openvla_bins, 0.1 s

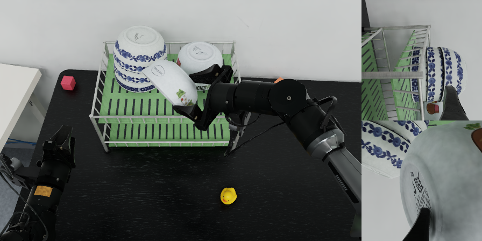R 17 -56 635, -77 -13 62, -42 84 -34, 75. L -256 35 673, 7 -79 61, 11 -60 -79, 39. Camera 859, 1 -52 -85

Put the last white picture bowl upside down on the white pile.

133 122 129 139 138 123 127 128 128 128 128 128 128 102
